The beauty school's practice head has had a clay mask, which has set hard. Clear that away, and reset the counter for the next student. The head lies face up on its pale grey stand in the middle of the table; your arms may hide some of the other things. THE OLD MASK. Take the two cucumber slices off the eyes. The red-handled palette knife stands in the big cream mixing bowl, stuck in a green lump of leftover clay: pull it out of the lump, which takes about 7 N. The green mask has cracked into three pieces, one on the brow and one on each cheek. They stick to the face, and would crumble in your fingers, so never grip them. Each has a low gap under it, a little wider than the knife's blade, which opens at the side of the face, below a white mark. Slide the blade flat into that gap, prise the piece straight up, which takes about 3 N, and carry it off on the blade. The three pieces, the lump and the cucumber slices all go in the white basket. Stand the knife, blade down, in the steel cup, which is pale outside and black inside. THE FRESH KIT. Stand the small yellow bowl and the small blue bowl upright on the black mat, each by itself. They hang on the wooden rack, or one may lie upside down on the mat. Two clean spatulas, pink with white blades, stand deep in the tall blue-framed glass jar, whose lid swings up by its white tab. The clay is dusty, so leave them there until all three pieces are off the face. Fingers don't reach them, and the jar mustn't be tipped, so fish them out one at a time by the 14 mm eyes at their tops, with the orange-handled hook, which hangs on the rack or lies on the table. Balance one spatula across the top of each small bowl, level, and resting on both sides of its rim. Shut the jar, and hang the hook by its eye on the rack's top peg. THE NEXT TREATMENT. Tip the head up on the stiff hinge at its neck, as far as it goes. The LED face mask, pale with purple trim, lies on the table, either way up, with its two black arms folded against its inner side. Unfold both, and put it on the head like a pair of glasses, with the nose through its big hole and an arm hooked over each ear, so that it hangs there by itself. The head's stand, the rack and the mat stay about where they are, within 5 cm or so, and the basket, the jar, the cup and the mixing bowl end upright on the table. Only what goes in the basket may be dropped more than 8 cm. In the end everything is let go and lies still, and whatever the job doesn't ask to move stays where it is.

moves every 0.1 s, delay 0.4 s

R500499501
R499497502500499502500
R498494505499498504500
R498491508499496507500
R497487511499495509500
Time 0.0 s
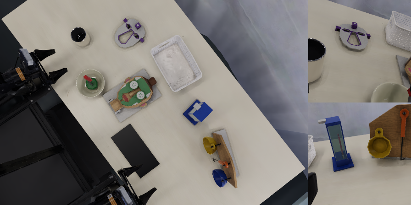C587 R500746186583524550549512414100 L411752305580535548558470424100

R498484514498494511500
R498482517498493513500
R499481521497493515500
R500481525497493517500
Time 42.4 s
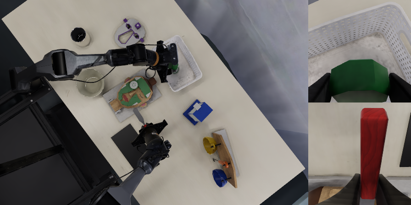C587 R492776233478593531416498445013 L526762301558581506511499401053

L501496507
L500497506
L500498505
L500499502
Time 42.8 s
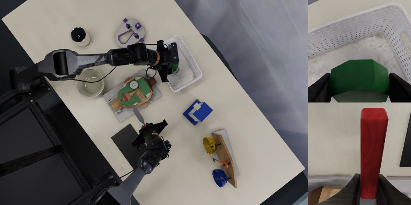C587 R492776233478593531416498445013 L527762302558581507512499401053

hold
hold
hold
L501499500500500500537
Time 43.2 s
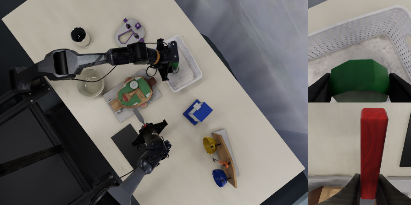C587 R492776233478593531416498445013 L527761303558581508514500401053

L500500499500500500537
L500500499500500500525
L499503499500500501506
L499503499
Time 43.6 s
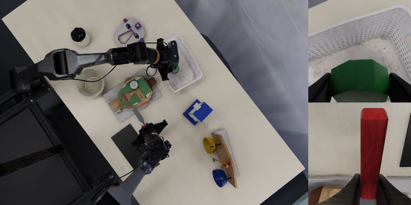C587 R492776233478593531416498445013 L527761303558581508514500401064

L499503499
L499503499
L499502499
L499502499
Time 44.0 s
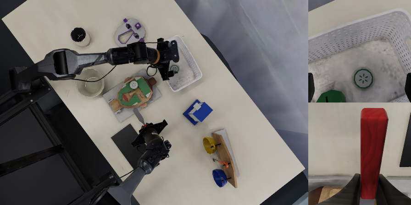C587 R492776233478593531416498445013 L527760304559581508514500401089

L487504493499497504500
L474506486497493507500
L466505482496490509500
L465501478497490508500
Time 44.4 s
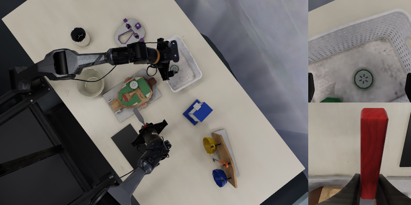C587 R492776233478593531416498445013 L527760304559581509514500401089

L464500478497490508500
L463501479497489508500
L463502480496489509500
L463503481496489509500
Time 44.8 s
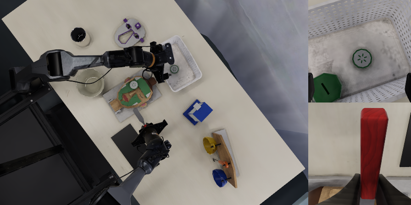C587 R492776233478593531416498445013 L519763300550586511522499402089

L462503480496489509500
L462503480497489509500
L474501486498493506500
L477500488498493506500
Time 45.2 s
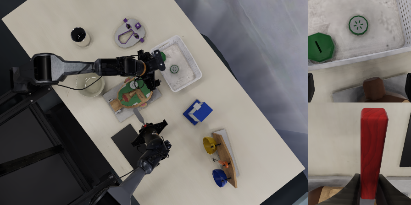C587 R492776233478593531416498445013 L506764294540591513534499406089

L478500489498494506500
L476501489498493506500
L483501491499496504500
L485501492499496504500
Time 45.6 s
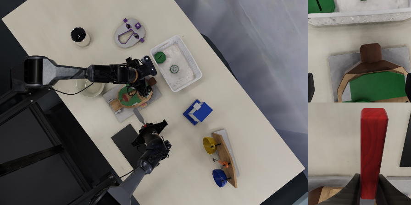C587 R492776233478593531416498445013 L496765288530594514544499410089

L487500493499497503500
L487500494499497503500
L488500494499497503500
L489500494499498503500
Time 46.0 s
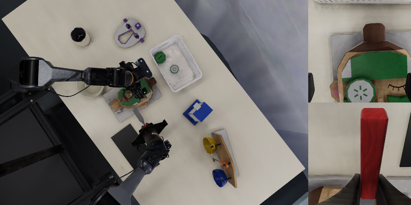C587 R492776233478593531416498445013 L489766285523596514550500413089

L489500494499498503500
L489499494499498502500
L490500494499498502500
L493499495
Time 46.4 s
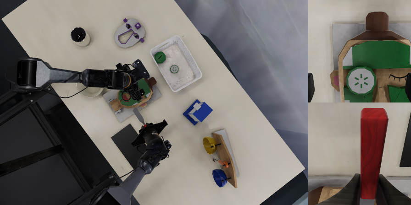C587 R492776233478593531416498445013 L486766284520597514553501415089

L496499497
L497499498
L497499498
L497499498
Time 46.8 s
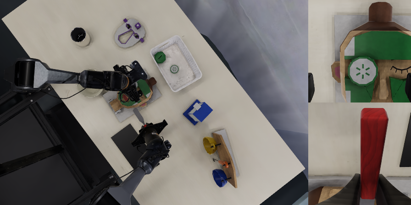C587 R492776233478593531416498445013 L483767282518597514555502416089

L497499498
L498499498
L499499498
hold
hold
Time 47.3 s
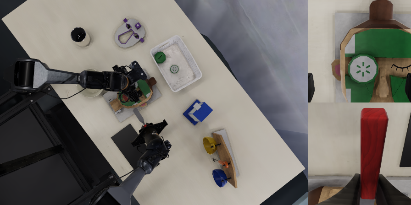C587 R492776233478593531416498445013 L483766282518597514555502416089

hold
hold
L503507499498500503464
L504513497497500506464
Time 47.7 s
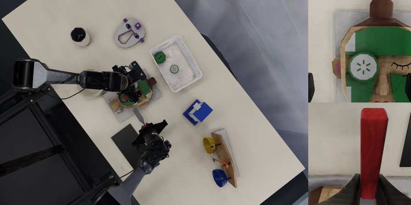C587 R492776233478593531416498445013 L482766282517597514555502416089

L506516497496500507478
L505517497496500507500
L505513499497500505500
L504510501498500502500
L504509503
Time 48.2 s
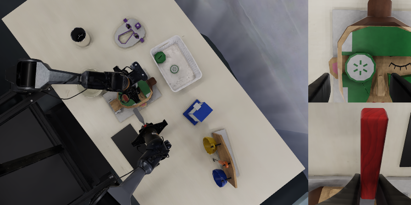C587 R492776233478593531416498445013 L483768281515598513555502417055

L504510503
L503512503
L504513503
L503511503
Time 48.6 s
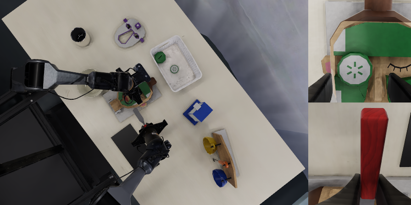C587 R492776233478593531416498445013 L483772280509599510555503417053

L503508503
L502506503
L502506503
L502506503
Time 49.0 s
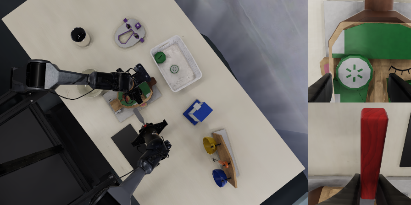C587 R492776233478593531416498445013 L484774280509599510555503417053

L502506503
L502504503
L501503502
hold
hold
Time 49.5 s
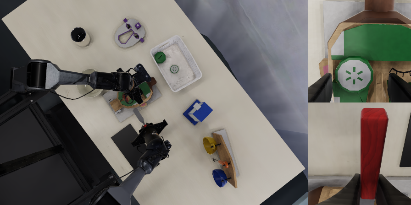C587 R492776233478593531416498445013 L484775280509599510555503417053

hold
hold
L500500500500500501477
L500500500500500501477
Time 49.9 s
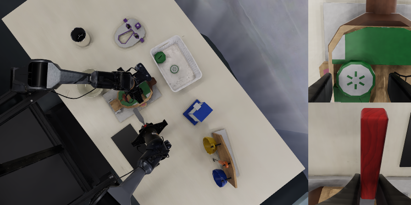C587 R492776233478593531416498445013 L484776281509599509555503417053

L500500500500500501489
L500499500500500500493
L500499500500500500493
L501499500500500500493
hold
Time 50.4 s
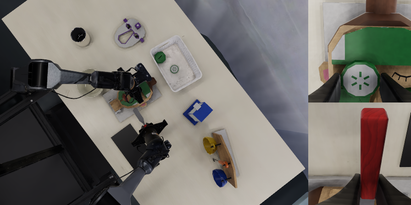C587 R492776233478593531416498445013 L484776281509599509555503417037

hold
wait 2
L499486499502500496490
L498473498505500492490
L503464501507502489504
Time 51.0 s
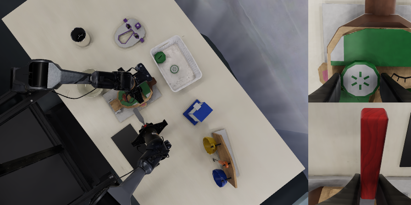C587 R492776233478593531416498445013 L485776281509599509555503417037

L510461505508504487500
L521470511507507487500
L529478515505509488500
L535481517505511489490
L538484521505511490504
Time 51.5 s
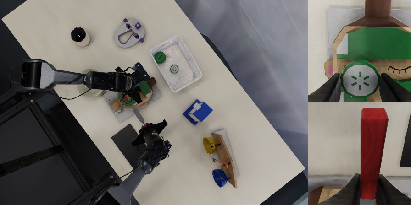C587 R492776233478593531416498445013 L485767281517598513554502416037

L538489522504511491500
L538492521504512491500
L538495520504512490490
L538496519503512490490
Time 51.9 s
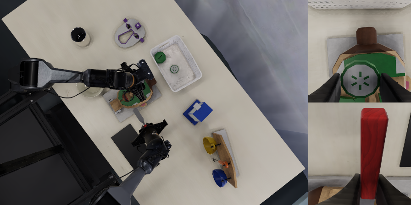C587 R492776233478593531416498445013 L495761285528595515546500411037

L539500518503511490504
L539502518503511490500
L536504517503510490500
L531504514503509491500
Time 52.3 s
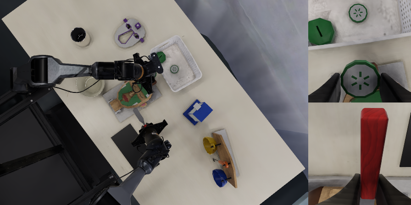C587 R492776233478593531416498445013 L506760293538591514534500406037

L526502511502507492490
L518499506501505494490
L516497505501504495504
L515497505501504495500
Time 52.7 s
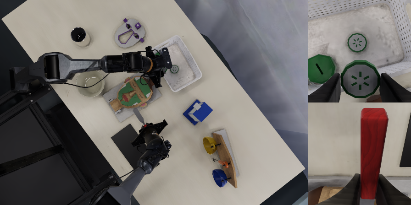C587 R492776233478593531416498445013 L517764298546588511523500403037

L514497505501503495500
L512498505501503496500
L512497504501502495500
L512497504501502495500
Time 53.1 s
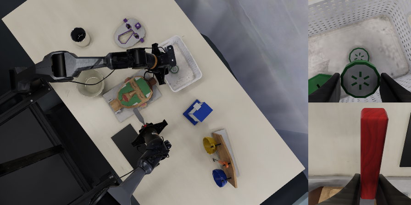C587 R492776233478593531416498445013 L522765300550586509518500402037

L512496504501502495490
L511496504501502496490
L508495503501501496504
L505494501500501497500
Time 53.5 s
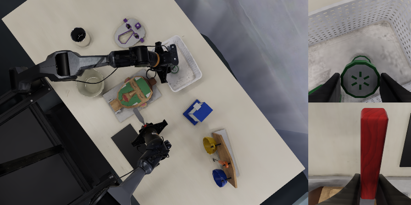C587 R492776233478593531416498445013 L524766302552585509515501401037

L504494500500500497490
L504495500
L504495500500500498504
L503495500
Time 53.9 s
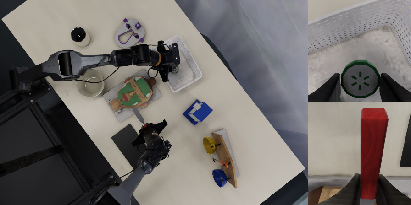C587 R492776233478593531416498445013 L527767303553584508513501401037

L502496500500500499490
hold
L500500500500500500504
hold
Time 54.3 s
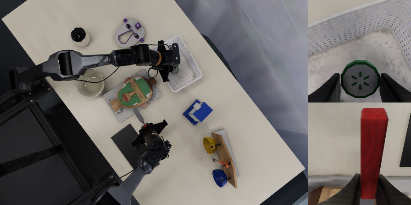C587 R492776233478593531416498445013 L528766303555583508513501401037

L500500500500500500516
L500500500500500500516
L500500500500500500510
hold
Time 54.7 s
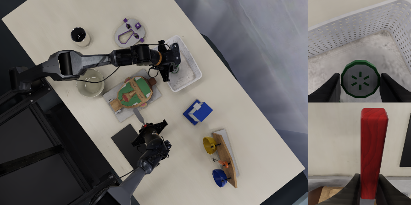C587 R492776233478593531416498445013 L528766303555583508513501401037

hold
hold
hold
hold
